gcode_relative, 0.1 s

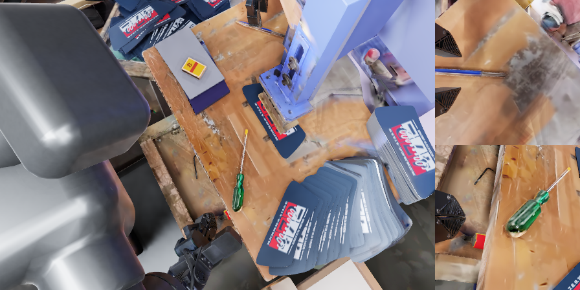R 144 -137 -32, 44 39 -81, 20 -92 -34, 0. L 527 235 60, 14 -15 -98, -76 -65 0, 42. Camera 135 -197 957, 13 21 -97, 85 -52 0

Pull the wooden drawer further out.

T1 G91 G1 X-2.6 Y3.5 Z-5.0 A-0.1 B0.7 C0.0 S0.0
T2 G91 G1 X0.0 Y0.0 Z0.0 A0.0 B0.0 C0.0 S41.1
